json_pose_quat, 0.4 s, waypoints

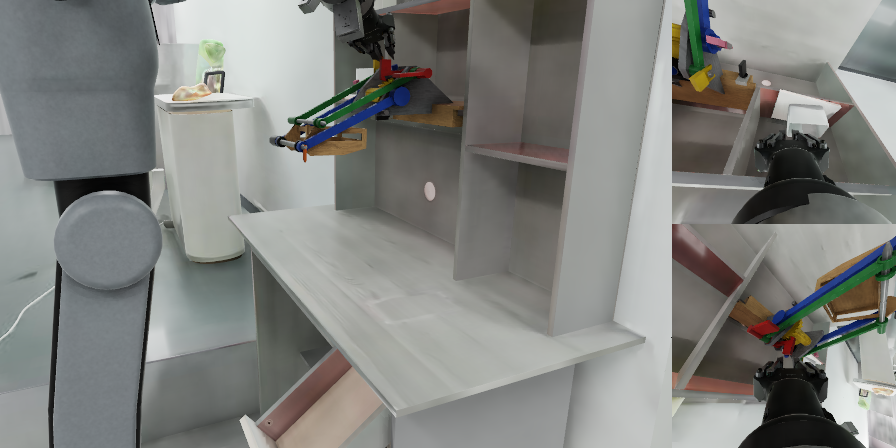R 544 60 441, 68 58 -45, -72 64 -25, 21. L 662 323 453, 68 13 -72, -21 98 -3, 16. Camera 25 -881 410, 38 88 -28, 92 -40 0
{"right": {"position": [0.544, 0.060, 0.441], "rotation": [0.511, -0.408, 0.748, 0.109], "gripper": 0.021}, "left": {"position": [0.662, 0.323, 0.453], "rotation": [0.370, -0.105, 0.923, 0.027], "gripper": 0.016}}

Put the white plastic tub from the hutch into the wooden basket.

{"right": {"rotation": [0.510, -0.409, 0.749, 0.110]}, "left": {"position": [0.677, 0.325, 0.445], "rotation": [0.382, -0.095, 0.918, 0.039]}}
